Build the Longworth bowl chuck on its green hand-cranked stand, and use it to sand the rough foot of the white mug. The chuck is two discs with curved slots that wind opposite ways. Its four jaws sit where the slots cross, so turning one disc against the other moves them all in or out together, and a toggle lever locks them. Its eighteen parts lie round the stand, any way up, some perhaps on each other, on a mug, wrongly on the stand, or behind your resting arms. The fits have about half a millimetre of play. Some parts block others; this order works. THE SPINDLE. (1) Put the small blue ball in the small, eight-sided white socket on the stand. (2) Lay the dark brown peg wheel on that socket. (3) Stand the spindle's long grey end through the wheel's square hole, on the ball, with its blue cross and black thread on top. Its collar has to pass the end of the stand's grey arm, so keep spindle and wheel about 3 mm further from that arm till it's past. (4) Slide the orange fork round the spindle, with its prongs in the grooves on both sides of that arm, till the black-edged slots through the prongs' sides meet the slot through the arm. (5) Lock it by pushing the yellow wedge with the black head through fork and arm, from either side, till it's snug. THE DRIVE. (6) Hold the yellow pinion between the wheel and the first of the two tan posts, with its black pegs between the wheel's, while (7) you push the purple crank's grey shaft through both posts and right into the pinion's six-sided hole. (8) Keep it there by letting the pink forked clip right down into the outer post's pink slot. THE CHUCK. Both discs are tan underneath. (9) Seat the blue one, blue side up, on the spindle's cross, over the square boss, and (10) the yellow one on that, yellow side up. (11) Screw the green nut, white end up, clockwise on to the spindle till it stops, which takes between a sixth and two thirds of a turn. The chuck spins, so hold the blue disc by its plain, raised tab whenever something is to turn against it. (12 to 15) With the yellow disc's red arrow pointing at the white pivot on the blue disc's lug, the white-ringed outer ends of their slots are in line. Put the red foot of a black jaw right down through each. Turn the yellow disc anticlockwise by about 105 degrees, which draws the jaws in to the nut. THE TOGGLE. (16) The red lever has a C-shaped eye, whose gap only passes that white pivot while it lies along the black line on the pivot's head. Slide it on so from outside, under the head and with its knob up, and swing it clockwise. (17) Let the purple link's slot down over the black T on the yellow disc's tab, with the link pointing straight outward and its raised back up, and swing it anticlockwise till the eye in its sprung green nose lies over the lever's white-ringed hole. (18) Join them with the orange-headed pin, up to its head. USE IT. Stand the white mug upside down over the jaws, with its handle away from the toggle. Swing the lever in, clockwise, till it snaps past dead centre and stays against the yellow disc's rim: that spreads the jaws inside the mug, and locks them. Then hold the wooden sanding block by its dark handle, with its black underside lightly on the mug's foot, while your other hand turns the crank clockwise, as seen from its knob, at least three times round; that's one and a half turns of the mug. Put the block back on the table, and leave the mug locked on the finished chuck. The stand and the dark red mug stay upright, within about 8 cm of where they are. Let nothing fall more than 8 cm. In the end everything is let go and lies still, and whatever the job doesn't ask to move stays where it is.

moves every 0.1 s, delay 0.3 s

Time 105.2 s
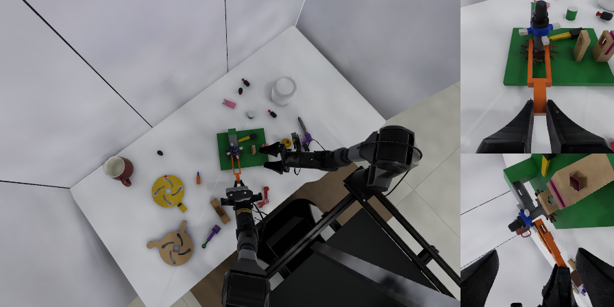C579 R532730297408537512528585455082 L510740275490562578599499513013

L500500502
L500500503499501501490
L499499507
L499500509
L499500510
L499501509
L499501508
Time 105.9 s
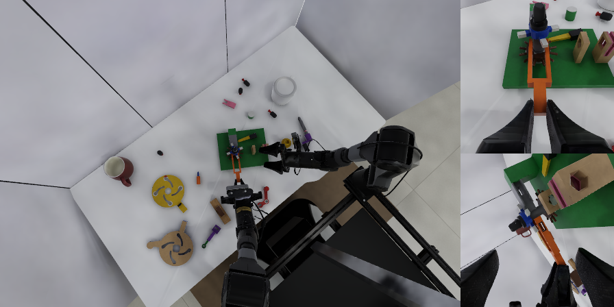C579 R532730297408537512528585455082 L510740277490562578599500512013

L499501506
L499501506
L499500507
L499500505
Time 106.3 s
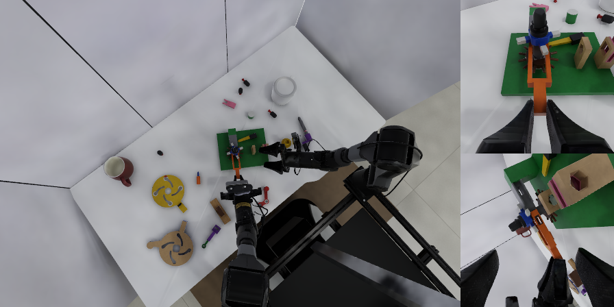C579 R532730297408537512528585455082 L510740281490563577599500512013

L500500503
hold
hold
hold
